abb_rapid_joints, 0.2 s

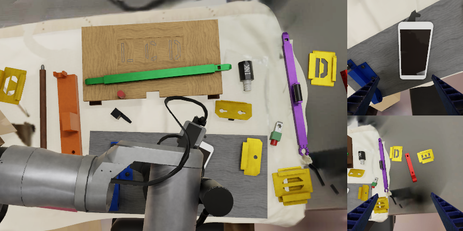R joints 7 -76 -33 -122 -79 90 -68, 329 -432 270, 42 0 -91, 0 -100 0, 103. L joints -70 26 -75 -107 63 87 19, 239 -16 72, 2 -5 -100, -42 -91 3, 103. Camera 304 1 749, 10 -3 -100, 0 -100 3
T_ROB_R: MoveAbsJ [6.5,-75.7,-33.2,-122.4,-79.2,90.2,-68.5], vmax, fine, tool0;
T_ROB_R: g_MoveTo 103.4;
T_ROB_L: MoveAbsJ [-70.1,26.1,-74.5,-107.3,62.7,87.5,18.5], vmax, fine, tool0;
T_ROB_L: g_MoveTo 103.4;

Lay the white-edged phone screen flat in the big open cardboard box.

T_ROB_L: MoveAbsJ [-70.4,24.3,-74.9,-105.0,62.8,86.9,19.3], vmax, fine, tool0;
